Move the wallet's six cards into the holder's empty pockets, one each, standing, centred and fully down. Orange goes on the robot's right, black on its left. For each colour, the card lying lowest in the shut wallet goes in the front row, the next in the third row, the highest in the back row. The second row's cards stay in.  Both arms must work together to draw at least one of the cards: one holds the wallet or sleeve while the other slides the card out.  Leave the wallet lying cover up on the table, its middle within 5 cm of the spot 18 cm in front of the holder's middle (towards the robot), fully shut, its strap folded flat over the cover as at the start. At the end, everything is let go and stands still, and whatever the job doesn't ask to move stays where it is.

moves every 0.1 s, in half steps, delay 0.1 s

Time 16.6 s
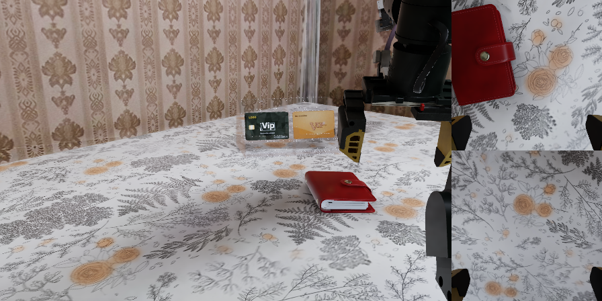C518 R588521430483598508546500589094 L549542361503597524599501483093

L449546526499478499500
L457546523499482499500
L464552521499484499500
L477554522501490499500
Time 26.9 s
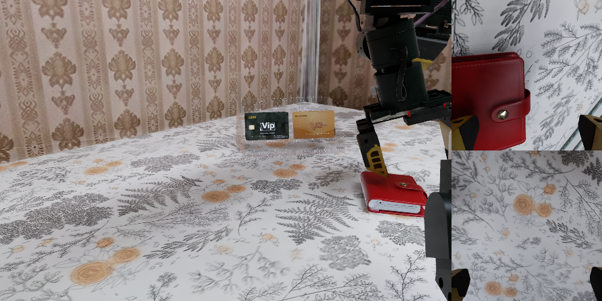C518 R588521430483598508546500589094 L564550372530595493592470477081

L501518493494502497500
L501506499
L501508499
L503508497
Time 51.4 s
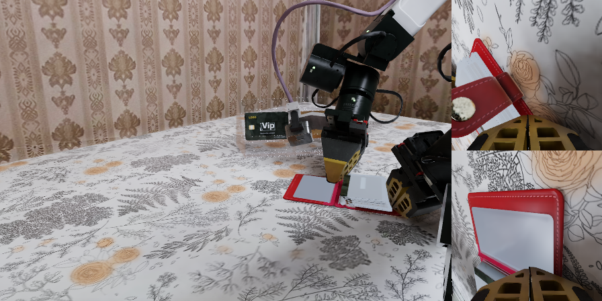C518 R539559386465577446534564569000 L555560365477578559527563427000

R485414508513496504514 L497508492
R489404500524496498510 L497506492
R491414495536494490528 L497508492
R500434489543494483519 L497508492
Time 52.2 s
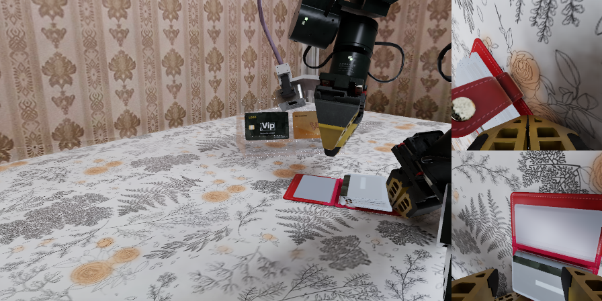C518 R535544380475590464533543584055 L555560365477578559527563427000

R531514507559502454532 L497508492
R539514508556504454521 L497508492
R543528515548504463514 L497508492
R545540520540506469500 L497506492
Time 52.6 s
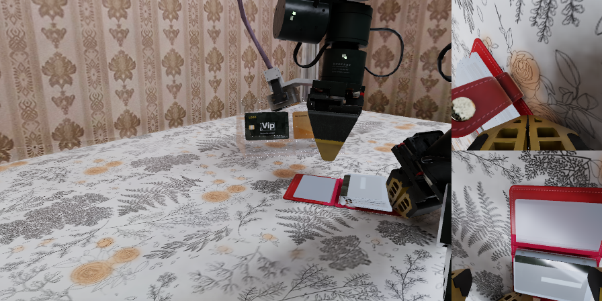C518 R534545375489598483534520592090 L555560365477578559527563427000

R539534528529506478500 L497508492
R525520529522506485500 L497508492
R518508528517504491500 L497508492
R518506525514504491500 L497508492
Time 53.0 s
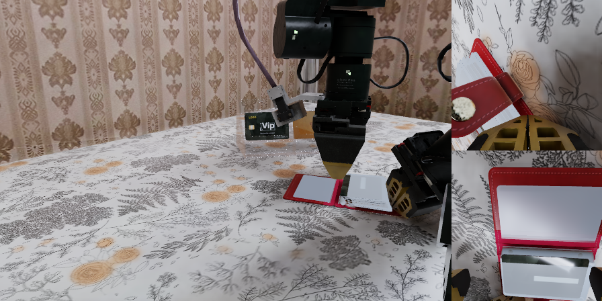C518 R538550375498600494535506593093 L555560365477578559527563427000

R518504522512504490500 L497508492
R518504522511504491500 L497508492
R515504516510502493500 L497508492
R508504512507502495500 L497508492
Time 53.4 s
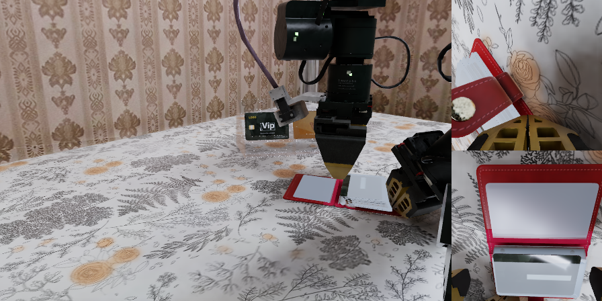C518 R539550376500600498536502593093 L555560365477578559527563427000

R506504508 L497506492
R502502504 L497506492
L497508492
L497508492
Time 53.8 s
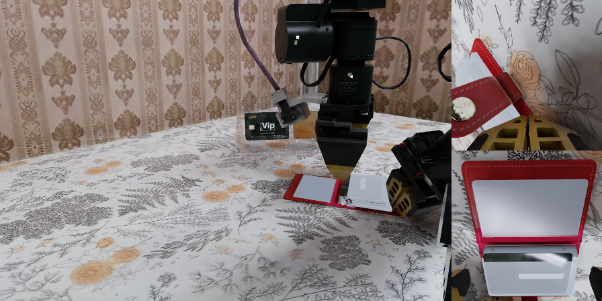C518 R540550378502600500537499593093 L555560365477578559527563427000

L497508492
L497506492
L497508492
R496508499 L497508492
R494518500 L497508492
R493526499499502501500 L497508492
R493530499 L497508492
R491528497 L497508492
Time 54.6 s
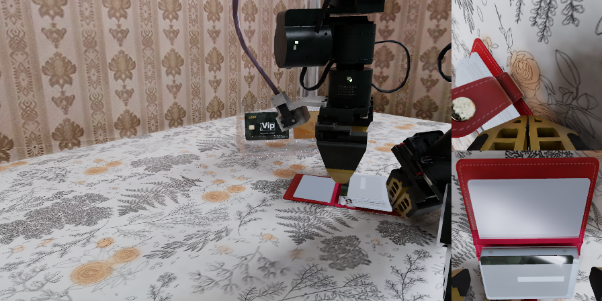C518 R540551378503600500537499593093 L555560365477578559527563427000

R491526497 L497508492
R490524496 L497508492
R491526497 L497506492
R493526496 L497508492
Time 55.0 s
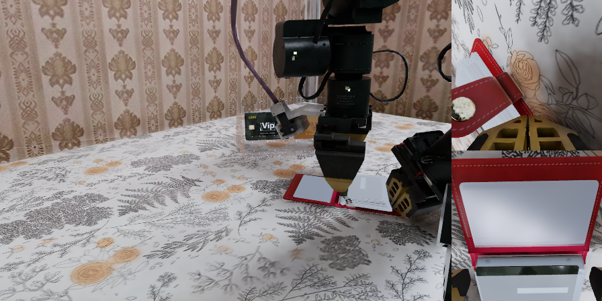C518 R540555378503600501538498593093 L555560365477578559527563427000

R494522497 L497508492
R493514496 L497508492
R491510497 L497508492
R491508497 L497508492
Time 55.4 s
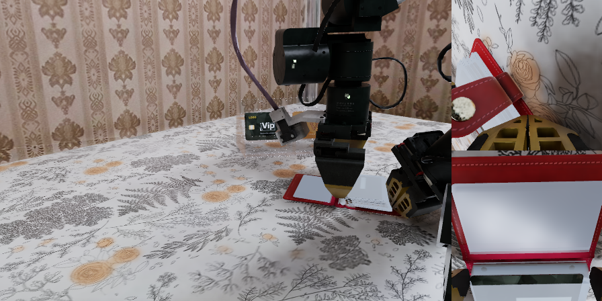C518 R540557378503600501538498593093 L555560365477578559527563427000

R493508499 L497508492
R494508497 L497508492
R494508497 L497508492
R497504497 L497508492
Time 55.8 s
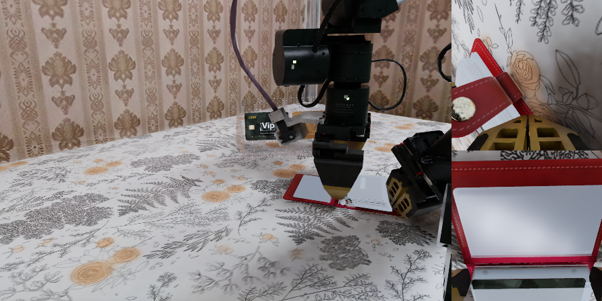C518 R540557378502600500538499593093 L555560365477578559527563427000

L497506492
L497508492
L497508492
L497508492
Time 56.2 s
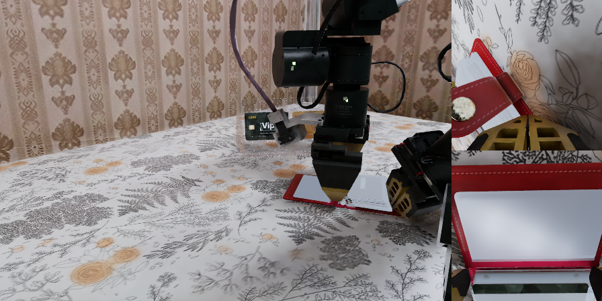C518 R539558378501600500538499593093 L555560365477578559527563427000

L497508492
R501498499499502499495 L497508492
R501498499499502499495 L497508492
R500498500500502500495 L497508492
L497506492
L497506492
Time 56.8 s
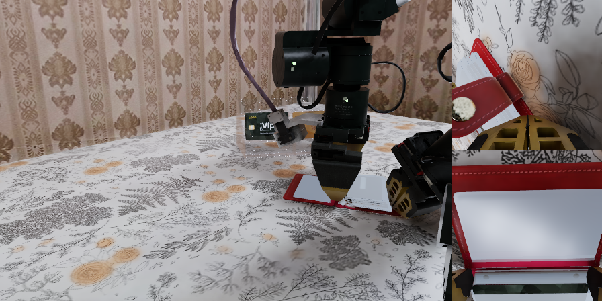C518 R539558378501600500538499592088 L555560365477578559527563427000

L497508492
R500498500500500500495 L497508492
R500498500500500500495 L497508492
R500498500500500500495 L497508492
R501498501501500499495 L497508492
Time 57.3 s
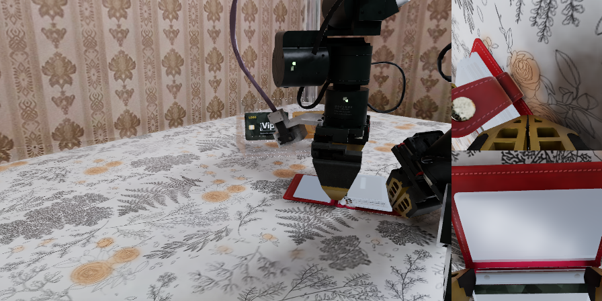C518 R539558377501600500539499592085 L555560365477578559527563427000

R501498501501500499495 L497508492
R500498500500500500495 L497508492
R501498501500500500508 L497508492
L497506492
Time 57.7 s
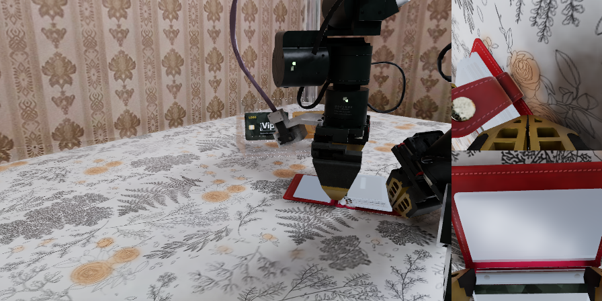C518 R539558377501600500539499592084 L555560365477578559527563427000

L497508492
L497508492
L497508492
L497506492
L497508492
L498508490
R493496502 L497508492
R485494508 L497508492
R474492511 L497506492
R462492514 L497508492
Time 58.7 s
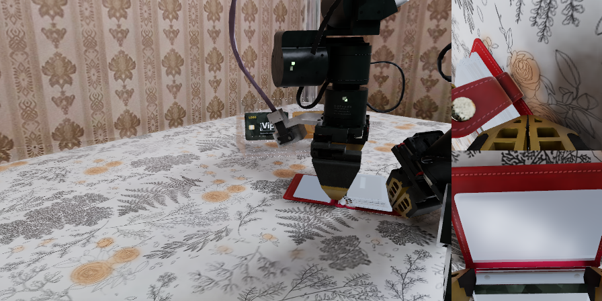C518 R539558378502600500539499592084 L555560365477578559527563427000

R455494516 L497508492
R454496517 L498508490
R450494522502496507500 L498508490
R454494523503496508500 L500508492
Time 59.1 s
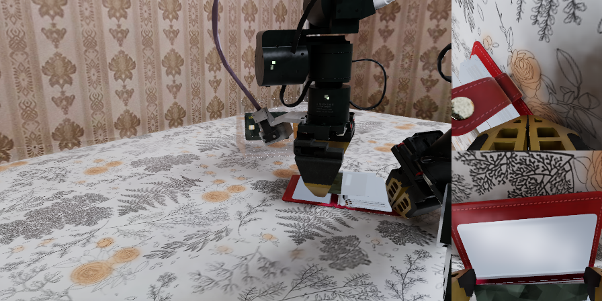C518 R534557379503600500540499592084 L554560365477578559527563427000

R463494520503494508500 L500508492
R469494515503494508500 L500508492
R472494515505496510500 L500508492
R469492515505496510500 L500506492
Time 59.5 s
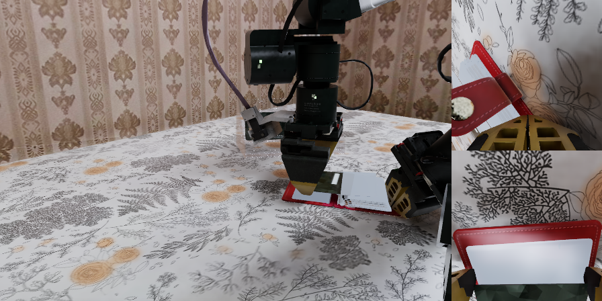C518 R530557381502600500540499592084 L554560365477577559527563427000

R464492518506496511500 L500506492
R461492518505496513500 L500506492
R463494520505496513500 L500508492
R467494518506496511500 L500506492
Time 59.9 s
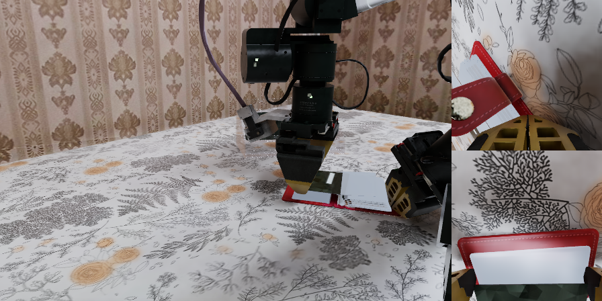C518 R528557381501600500540499592084 L554560365477577559527563427000

R470494518506496511500 L500506492
R471494517505496510500 L500506492
R474494517505496510500 L500506492
R474494517505496510500 L500506492
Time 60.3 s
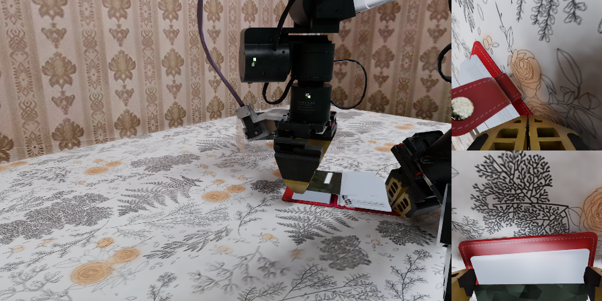C518 R527557381500600501540499592084 L554560365477577559527563427000

R474494517505496510500 L501506493
R475494515505496510500 L500506494
R478494515505496510500 L500506494
R484496515505498507500 L500506494
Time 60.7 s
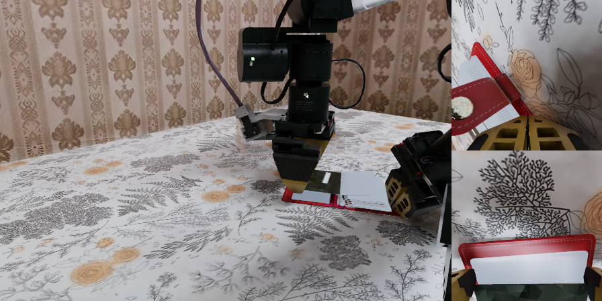C518 R527557381500600501539499592084 L554560365477577559527563428000

R485496513505498507500 L501506493
R493498505 L501506493
R507504490 L500506494
R513506480496500496500 L500506494
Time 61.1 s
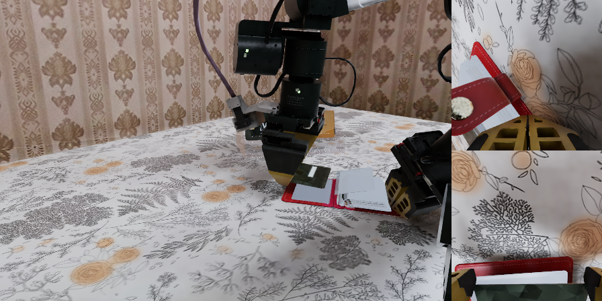C518 R522556386494600504539498592084 L554560365477577559527563428000

R514506483494500495500 L500506494
R514506483496500496500 L500504494
R512506484496500496500 L500504494
R512504487496500496500 L500506494
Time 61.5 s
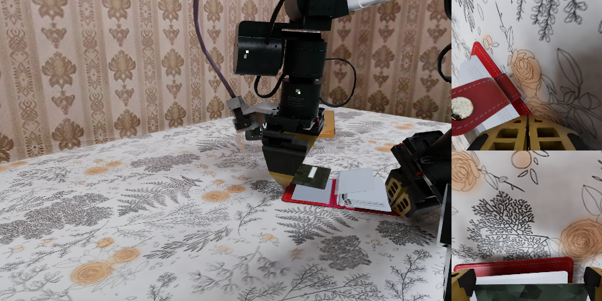C518 R523557386494600505538498592084 L554560365477577559527563428000

R505496491 L501506493
R501494496 L501506493
R501494499 L500506494
R501494501 L500506494
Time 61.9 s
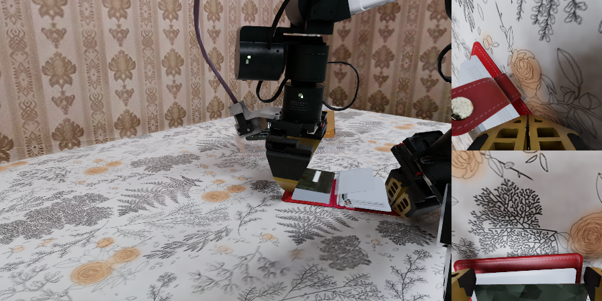C518 R524557384496600504538498593084 L554560365477577559527563428000

R501494501 L500506494
R501494501 L500506494
R500492503 L500506494
R500492503 L500506494
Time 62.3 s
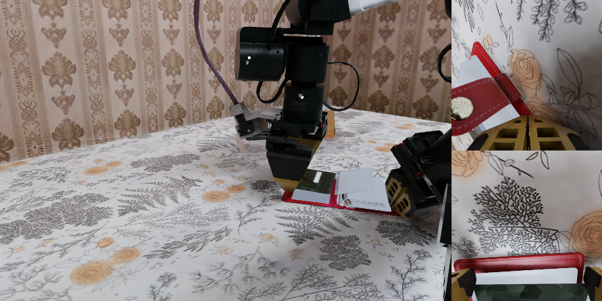C518 R524558384496600503538499592084 L554560365477577559527563428000

R500458503507508507500 L500506494
R499426504515512511500 L500506494
R499396507522518518500 L494470480
R495372512529520524500 L487434467
